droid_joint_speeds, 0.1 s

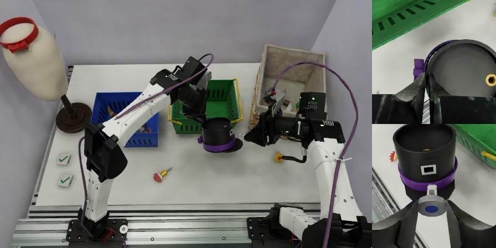R joints -7 63 61 -54 -54 -25, 245 -204 235, 43 76 -49, 70 -62 -35, 35. L joints -42 119 122 -62 12 -28, 326 -60 193, 24 -48 -84, -35 -85 39, 5. Camera -162 3 941, 53 0 -85, -1 -100 0

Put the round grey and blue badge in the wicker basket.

[-0.03, 0.04, 0.05, -0.09, -0.03, -0.09, 1.00, 0.00, 0.00, 0.01, 0.00, 0.00, 0.00, 1.00]
